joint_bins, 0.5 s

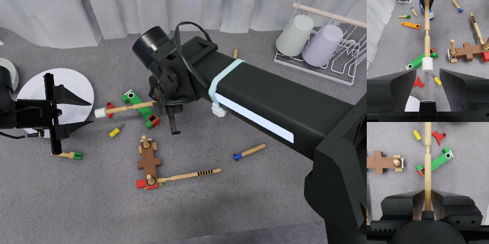R joints 27 124 100 -45 -1 121, 446 -28 185, 28 18 -94, 96 -11 26, 10. L joints 5 129 104 -55 50 -77, 464 138 182, 9 -75 -65, -96 12 -27, 38. Camera 157 6 756, 36 -11 -92, -29 -96 1

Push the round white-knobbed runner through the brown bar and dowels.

128 128 128 128 128 128 0 123 132 125 138 129 123 113
